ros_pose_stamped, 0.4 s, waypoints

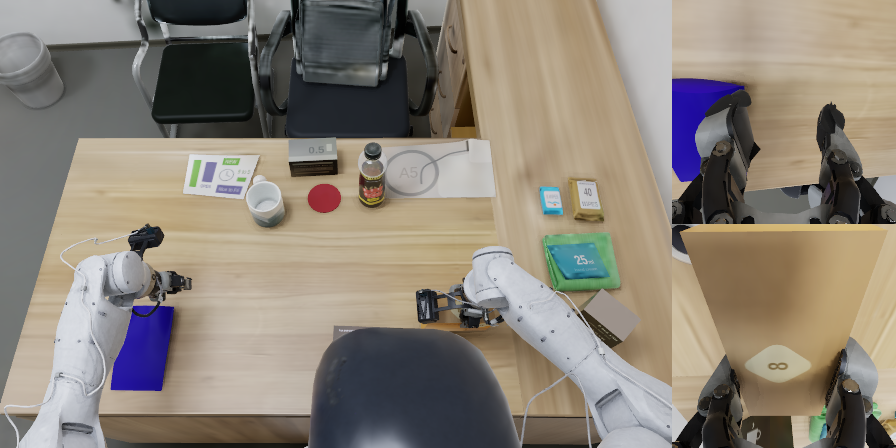R 434 -229 85, 6 6 -100, 100 3 7, 68. L 478 422 121, 27 -17 -95, 9 -98 20, 51. Camera 67 32 1214, 46 2 -89, 1 -100 -2
right_pose: {position: {x: 0.4337, y: -0.2288, z: 0.0848}, orientation: {x: 0.694, y: 0.718, z: 0.043, w: 0.002}}
right_gripper: {position: 0.0683}
left_pose: {position: {x: 0.4782, y: 0.4221, z: 0.1213}, orientation: {x: 0.985, y: 0.060, z: 0.134, w: 0.093}}
left_gripper: {position: 0.0507}

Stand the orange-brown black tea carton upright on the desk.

right_pose: {position: {x: 0.4295, y: -0.2362, z: 0.0620}, orientation: {x: 0.703, y: 0.712, z: 0.002, w: 0.004}}
right_gripper: {position: 0.0275}
left_pose: {position: {x: 0.4936, y: 0.4747, z: 0.0980}, orientation: {x: 0.994, y: 0.015, z: 0.107, w: 0.007}}
left_gripper: {position: 0.0496}
